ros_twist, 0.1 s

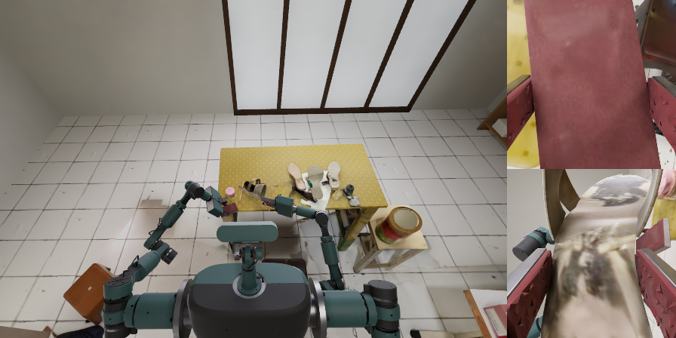R 494 -62 188, 36 93 -8, 13 -14 -98, 44. L 529 147 48, 3 -50 -86, -96 -24 11, 57. Camera -114 -27 1198, 63 1 -78, 0 -100 -2

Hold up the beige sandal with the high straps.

right_twist: {linear: {x: 0.000, y: 0.000, z: 0.000}, angular: {x: 0.00, y: 0.00, z: 0.00}}
right_gripper: {position: 0.000}
left_twist: {linear: {x: 0.001, y: -0.005, z: 0.006}, angular: {x: -0.03, y: -0.01, z: 0.02}}
left_gripper: {position: 0.020}
